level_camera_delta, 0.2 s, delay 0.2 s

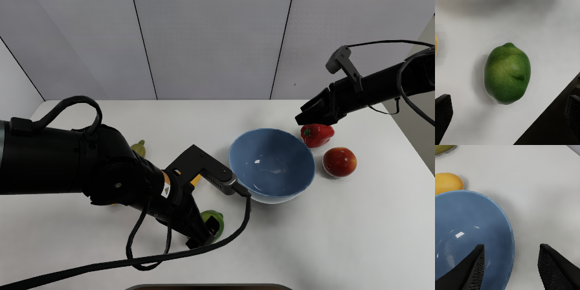R 201 365 408, -69 68 25, 49 19 85, 45. L -45 406 182, 30 94 17, 68 -9 -73, 100. Camera 533, 0 76 65, 100 0 0

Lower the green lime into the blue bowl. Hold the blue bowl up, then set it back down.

R501508502499492501499 L503501497498501501500
